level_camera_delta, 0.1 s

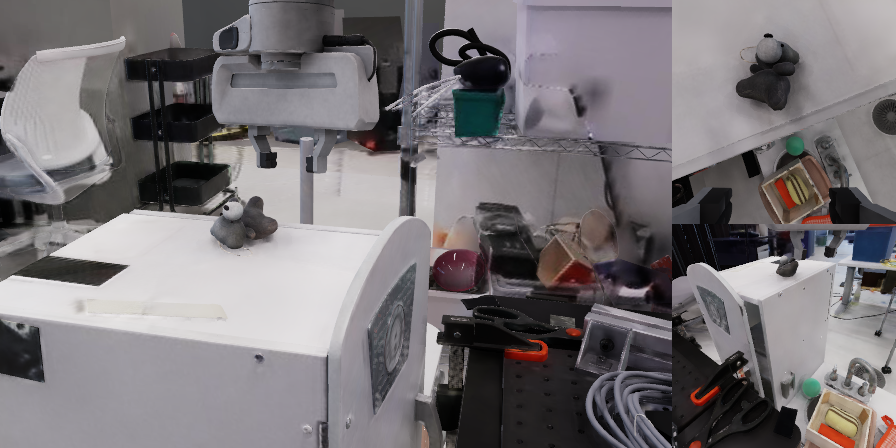R -48 182 725, -2 99 -16, -81 8 58, 55. Camera 242, 0 33 94, 100 0 0

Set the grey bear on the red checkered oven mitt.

R488487474508510498508
